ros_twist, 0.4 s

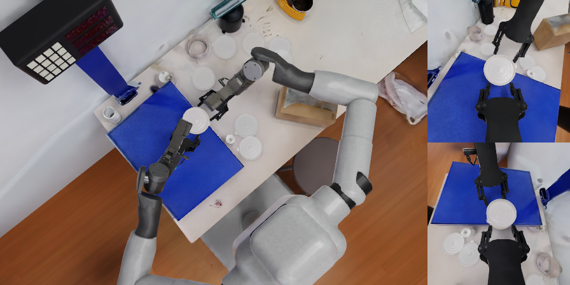R 457 -114 153, 11 69 -71, 99 0 15, 56. L 440 -18 144, 25 -65 -72, -93 -36 1, 55. Camera 237 57 1544, 9 -8 -99, -66 -75 0

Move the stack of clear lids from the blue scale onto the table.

right_twist: {linear: {x: -0.018, y: -0.190, z: -0.026}, angular: {x: 0.00, y: 0.01, z: -0.08}}
right_gripper: {position: 0.055}
left_twist: {linear: {x: -0.013, y: -0.189, z: -0.027}, angular: {x: -0.01, y: 0.00, z: -0.07}}
left_gripper: {position: 0.055}
